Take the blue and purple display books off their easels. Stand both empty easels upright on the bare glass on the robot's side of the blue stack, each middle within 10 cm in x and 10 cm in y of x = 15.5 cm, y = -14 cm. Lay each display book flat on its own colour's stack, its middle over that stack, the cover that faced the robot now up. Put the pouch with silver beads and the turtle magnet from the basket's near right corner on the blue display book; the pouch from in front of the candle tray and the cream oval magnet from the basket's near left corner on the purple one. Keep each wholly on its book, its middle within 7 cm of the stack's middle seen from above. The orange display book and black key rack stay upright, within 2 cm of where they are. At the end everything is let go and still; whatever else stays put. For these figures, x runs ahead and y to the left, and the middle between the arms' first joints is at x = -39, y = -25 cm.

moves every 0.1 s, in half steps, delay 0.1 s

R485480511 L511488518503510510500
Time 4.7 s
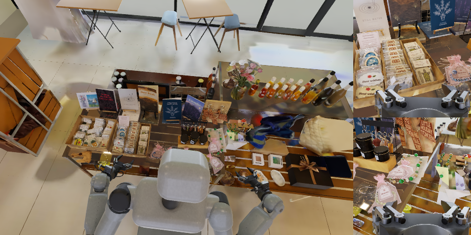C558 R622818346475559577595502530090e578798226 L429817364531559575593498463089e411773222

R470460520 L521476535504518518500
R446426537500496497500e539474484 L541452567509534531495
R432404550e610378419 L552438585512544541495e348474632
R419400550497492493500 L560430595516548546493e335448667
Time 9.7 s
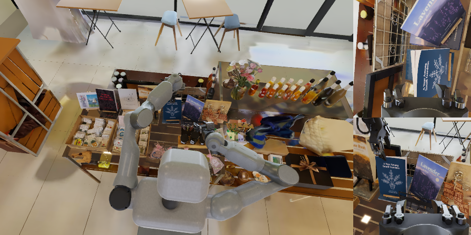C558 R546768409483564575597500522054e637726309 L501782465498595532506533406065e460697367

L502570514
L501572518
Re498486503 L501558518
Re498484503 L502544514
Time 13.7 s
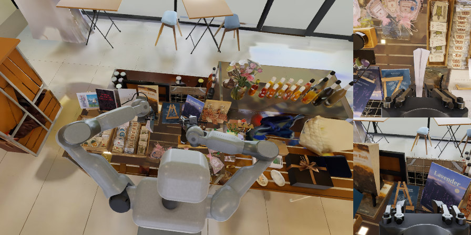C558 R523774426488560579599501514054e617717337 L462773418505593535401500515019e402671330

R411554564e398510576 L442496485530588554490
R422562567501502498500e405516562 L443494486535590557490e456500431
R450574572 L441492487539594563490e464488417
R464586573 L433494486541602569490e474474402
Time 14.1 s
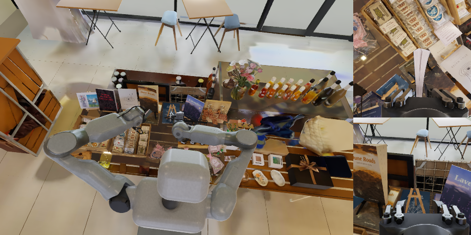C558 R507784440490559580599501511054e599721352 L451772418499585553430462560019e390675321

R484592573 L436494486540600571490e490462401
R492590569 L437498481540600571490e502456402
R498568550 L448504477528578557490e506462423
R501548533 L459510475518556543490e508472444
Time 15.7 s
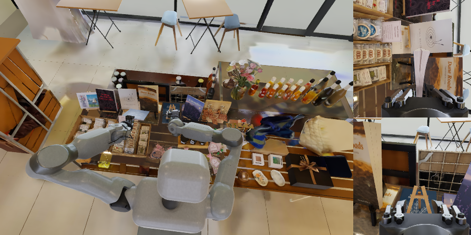C558 R503804456491559580599501511054e587731358 L439770416507567574506426566019e389668302

R498510516
R497520532
R499534549
R497546552
R498544548
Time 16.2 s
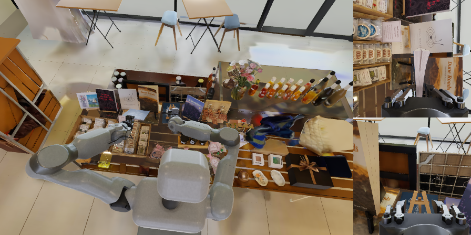C558 R503807464490558581599501512054e584733359 L439770416507567574506426566019e389668302

R495538541
R495530531e476534502
R497526525e482534501
R497522510499500502460
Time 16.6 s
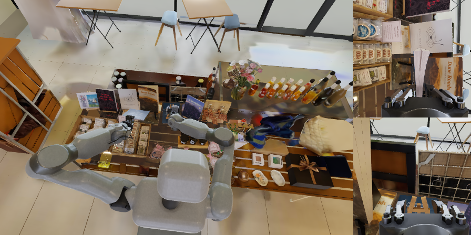C558 R502813472491558581599500511054e578737360 L439770416507567574506426566019e389668302

R498512503500500500460
R497506498500500500460
R498506499500500500464
R500506497500500500464
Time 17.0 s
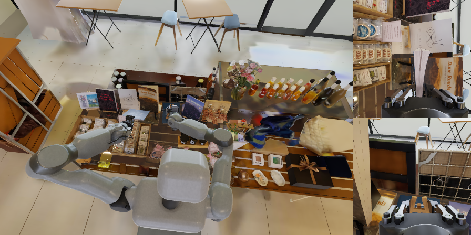C558 R502814473490558581599500512037e577739360 L439770416507567574506426566019e389668302

R500506497498502499464
R500506497
R497504498
R500504497
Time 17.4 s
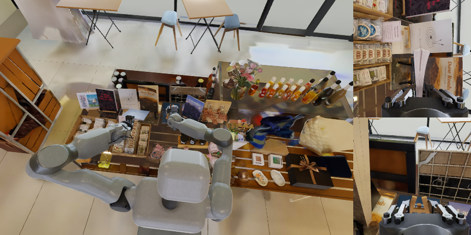C558 R502814473491558581599500511037e577740360 L439770416507567574506426566019e389668302

R500504497
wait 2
R499482492
R498460486
R479452465502488501490
R465448450503480502490
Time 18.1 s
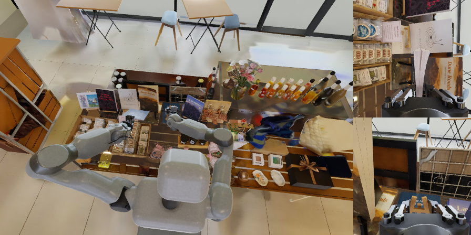C558 R500812470490560580599500512037e578738360 L439770416507567574506426566019e389668302

R446468421502470501490
R432480406503462500490e548494485
R426490397503460500490e543500484
R428492398500462503490
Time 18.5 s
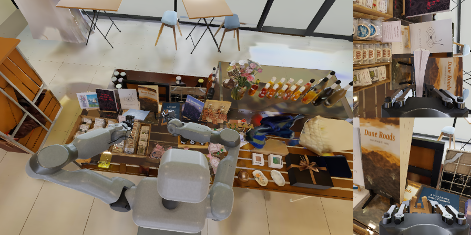C558 R488808453473559576594500534037e586735358 L439770416507567574506426566019e389668302

R428494396502460501490
R429494397503460500490
R446502421502470501490
R462512447502480501490
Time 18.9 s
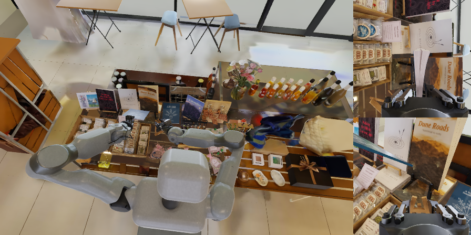C558 R472809432453559565581501558037e591735356 L439770416507567574506426566019e389668302

R485528479503490500490
R495540494
R500536500
R500524503
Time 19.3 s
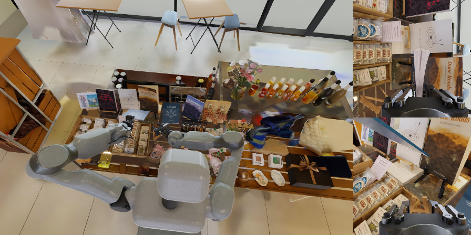C558 R469816427449559562577500564037e590737356 L439770416507567574506426566019e389668302

R499508504
R500504503
hold
hold
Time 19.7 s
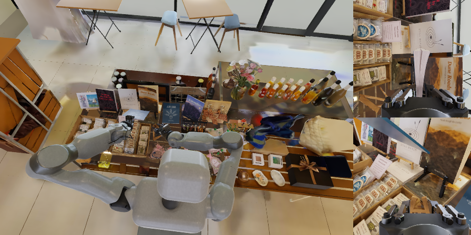C558 R469816427448558563577500564037e590738356 L439770416507567574506426566019e389668302

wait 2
R503502500500502500525
R503502500498502499525
R501502498498500499522 L525498503
R495488504502500501508 L550498506
R509474491 L595498512
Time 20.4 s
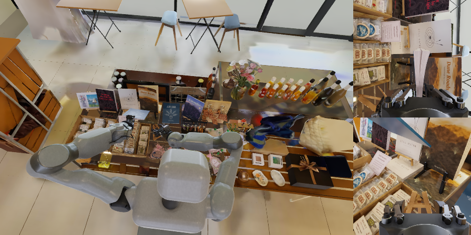C558 R469818427449560562577500564060e591738356 L443769417506566575506425566019e392667307

R520464475 L623500515501502498490
R551444458 L640498515e586472597
R574430450500504500500 L637498515503504500490e609464589
R594420462498510499500 L634496520
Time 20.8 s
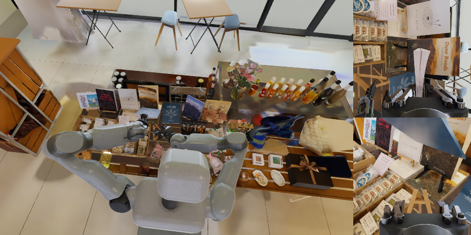C558 R475812420449559562577500563060e597734353 L464769420507566575505425565019e402665320

R602420472497512498500 L632498519
R607418481498514499500 L615512532503502500490e619488567
R607420481498514499500 L598524546e623494562
R609422483497514498500 L553556566
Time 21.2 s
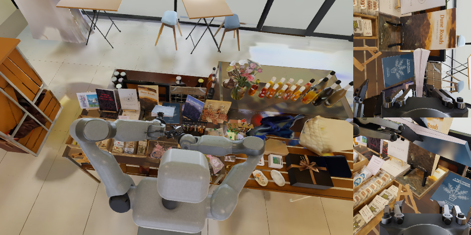C558 R494798413455562564582501557060e613726342 L488770425508564576506423564019e423662336

R609420485500514497500 L529576583
R611420489501520498500 L512590593
R613426491500524500500 L507592596
R612428495500526500500 L503592598
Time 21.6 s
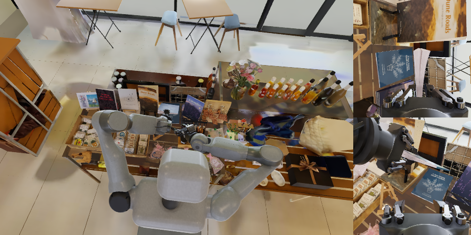C558 R515785409463565567588501548060e626719328 L495784440508564576507423564019e437671350

R617428499503530500500 L503594598
R610432501504530501494 L504592594e519600563
R603438501502528501494 L503586591e511604557
R578454502502520501494 L501564567
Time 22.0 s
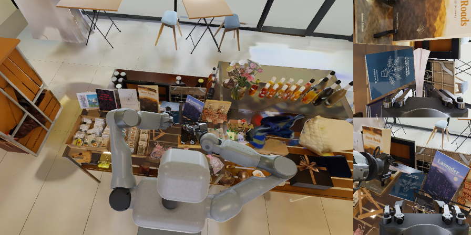C558 R537774409477565573596500529058e634717314 L497803459508564576507423564019e443688363

R550464502504514501500 L499540546
R524484498500506500500e506488482 L502516521
R506492499e501488491 L499508509e489516505
R502494501 L499504502e488512503
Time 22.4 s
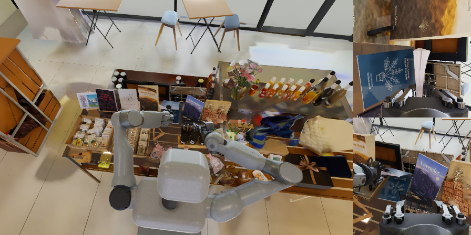C558 R545769409483565574598500522054e637716308 L497809466508564577507423563019e444697367

R502496501 L497504500
L497504500
L497504500
L496504499
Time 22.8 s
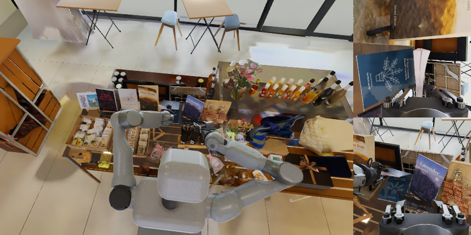C558 R546768409483565575598500521054e637715308 L497810466508564577506423564019e443698368

hold
hold
hold
hold
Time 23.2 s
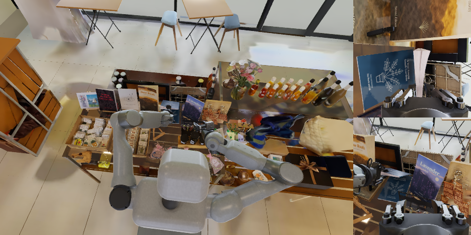C558 R546768409483565575598500522054e637715308 L497810467507564576506423564019e443699368

L501518498500500500507
L501534498
L500550490
L500554483e486548512
L498560469e482550511
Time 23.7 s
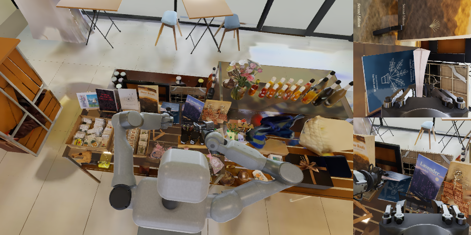C558 R546768409483565575598500522054e637715308 L497817466507564577506423563019e443704369

L496566458
L495578452
L495588452493500500507
L493586458492498501507
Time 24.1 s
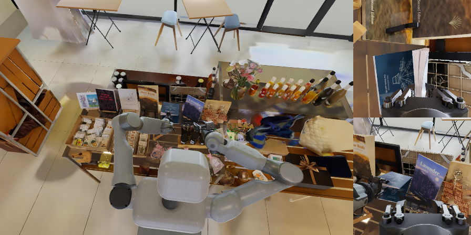C558 R546768409483565575598500522054e637715308 L497825461508561579506421561024e441712371

L491582461492498501507
L492564470494498501507e495544504
L493554475e493538503
L495536479494500501514
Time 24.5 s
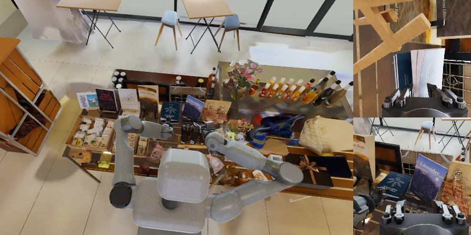C558 R546768409483565575598500522054e637715308 L497836457508562578506422562031e441720372

L496522482494500501513
L496508472499500502510
L494502461
L495504452
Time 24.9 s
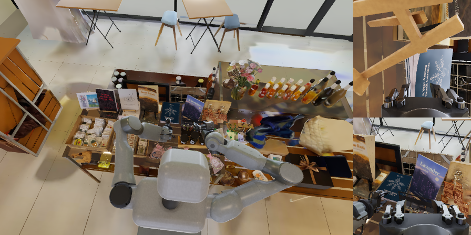C558 R546768409483565575598500522054e637715308 L496840452507564577506423563043e440722372

L496500455
L497500473
L499500487
hold
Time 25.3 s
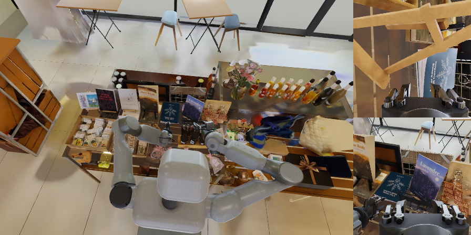C558 R546768409483565575598500522054e637715308 L495841445507564577507423564043e437721372

hold
L499474502
L499450502
L506410505496500495500
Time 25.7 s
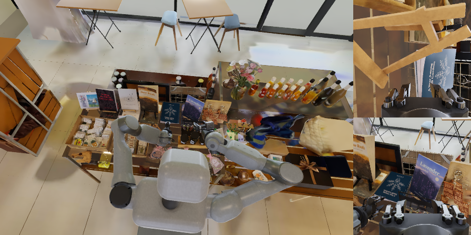C558 R546768409483565575598500522054e637715308 L495838445507564577507423563043e436718371

L509386501494500491500
L516376509477498456500e430398457
L521388508458496425500e388426443
L511388525454492417500
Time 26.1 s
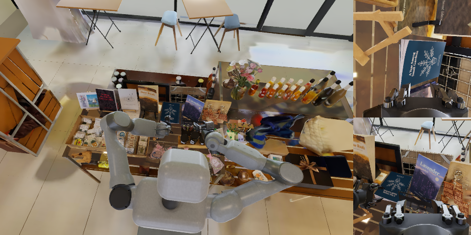C558 R546768409483565575598500522054e637715308 L499818445522571567491433574043e427704366

L517394532453492414500
L537410544458494422511
L547428558462494430511
L574454568464494437524
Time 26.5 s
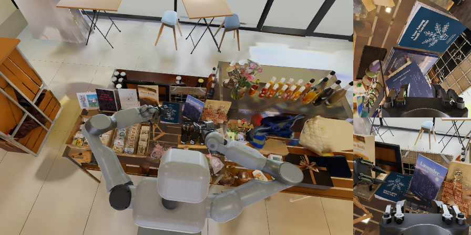C558 R546768409483565575598500522054e637715308 L505798450561566544460477589049e409706359

L583468583467492439518
L593478580468496442526
L586482579468496445517
L556488566478494462516
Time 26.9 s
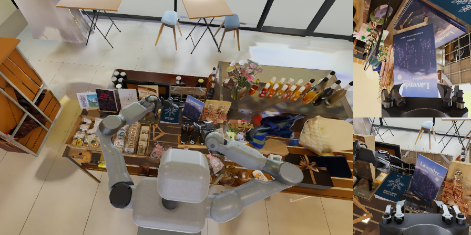C558 R546768409483565575598500522054e637715308 L524791463584543532457519588077e419723367

L536494546488494476508
L514496522494498488505
L504502508
L502502501
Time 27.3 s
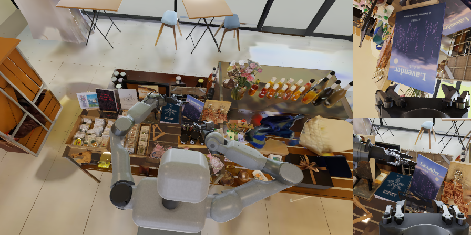C558 R546768409483565575598500522054e637715308 L530789471589533531459533585088e429733371

L504502498
L507502497
L507502497
L505502496
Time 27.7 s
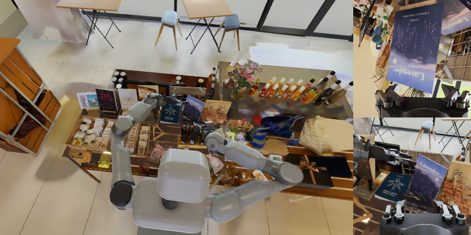C558 R546768409483565575598500522054e637715308 L530790471590533531459533585088e430734371

hold
hold
hold
hold
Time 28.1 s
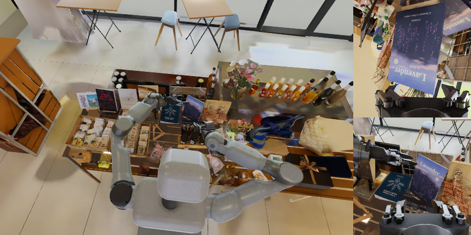C558 R546768409483565575598500522054e637715308 L530790471590532530459533585088e431734371

L519504509500498500500
L538508515500496500500
L553512516
L550516516
L536514519
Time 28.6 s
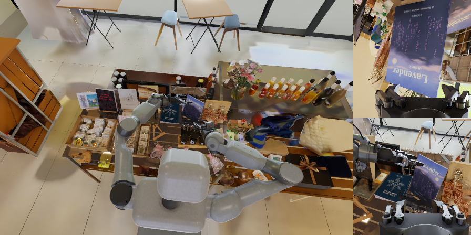C558 R546768409483565575598500522054e637715308 L538792473589532531458533585088e437737372

L530512517
L516506512502498501471
L504502505502500501471
L498498503500500500479
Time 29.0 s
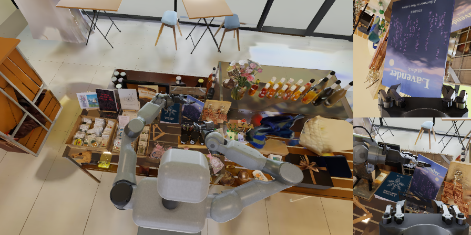C558 R546768409483565575598500522054e637715308 L543794476589533532458533584073e445740372

L500500500500500500494
L504502498
hold
hold
